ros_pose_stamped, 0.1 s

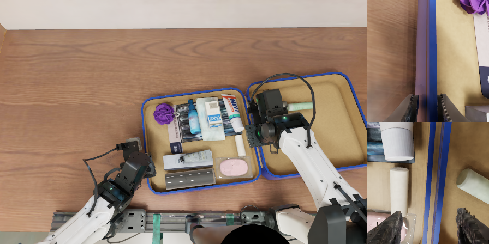R 264 -205 110, 20 -1 -98, 20 -98 5, 47. L 206 160 44, 64 -16 -75, 13 -94 31, 15. Camera 18 16 914, 34 2 -94, 1 -100 -2
right_pose: {position: {x: 0.2644, y: -0.2049, z: 0.1096}, orientation: {x: 0.990, y: 0.101, z: 0.102, w: 0.014}}
right_gripper: {position: 0.0467}
left_pose: {position: {x: 0.2058, y: 0.1598, z: 0.0437}, orientation: {x: 0.929, y: 0.114, z: 0.329, w: 0.125}}
left_gripper: {position: 0.0146}

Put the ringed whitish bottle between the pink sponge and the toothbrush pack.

right_pose: {position: {x: 0.2675, y: -0.2391, z: 0.1215}, orientation: {x: 0.974, y: 0.204, z: 0.098, w: 0.002}}
right_gripper: {position: 0.0466}
left_pose: {position: {x: 0.2057, y: 0.1598, z: 0.0435}, orientation: {x: 0.929, y: 0.115, z: 0.329, w: 0.126}}
left_gripper: {position: 0.0075}
